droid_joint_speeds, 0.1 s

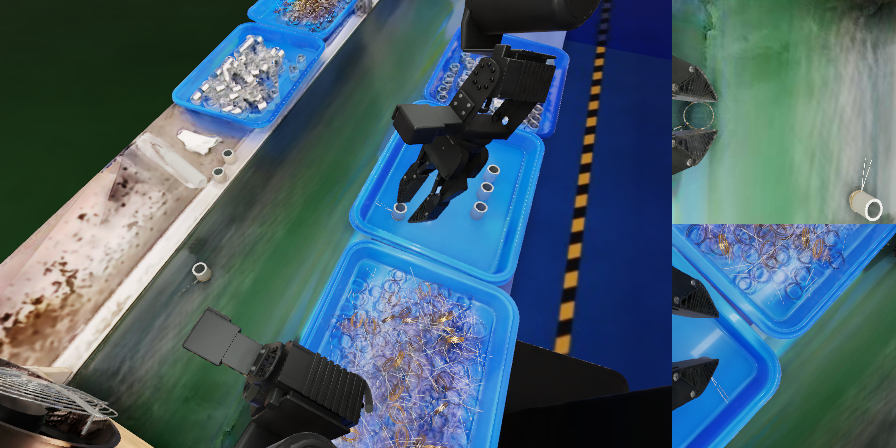R joints 86 -98 -57 -140 -94 42 -30, 282 -223 93, 26 22 -94, 64 -77 0, 39. L joints -18 27 -37 -104 87 54 68, 422 102 9, 43 -4 -90, -9 -100 0, 28. Camera 282 142 596, 18 -49 -85, -94 -34 0

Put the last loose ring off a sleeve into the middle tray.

[0.06, -0.39, -0.07, 0.29, -0.10, -0.29, 0.02, 0.63, 0.03, 0.01, 0.00, -0.03, -0.01, 0.00, 0.01, 0.82]
